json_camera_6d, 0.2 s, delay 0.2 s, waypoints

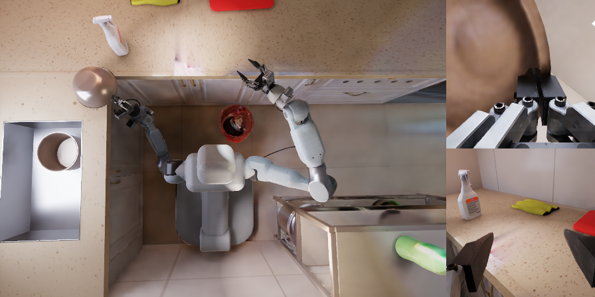R 90 -354 980, -73 -67 11, 68 -73 9, 71. L -539 -256 1078, -28 -29 -92, 79 47 -39, 3. Camera 1942, 4 -8 -100
{"right": {"position": [0.090, -0.354, 0.980], "rotation": [-0.020, -0.135, -0.991, 0.680, -0.728, 0.085], "gripper": 0.071}, "left": {"position": [-0.539, -0.256, 1.078], "rotation": [-0.540, 0.836, -0.093, 0.792, 0.468, -0.392], "gripper": 0.003}}

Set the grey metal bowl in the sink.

{"right": {"position": [0.090, -0.354, 0.980], "rotation": [-0.020, -0.135, -0.991, 0.680, -0.728, 0.086], "gripper": 0.070}, "left": {"position": [-0.535, -0.254, 1.074], "rotation": [-0.540, 0.837, -0.088, 0.795, 0.474, -0.378], "gripper": 0.000}}
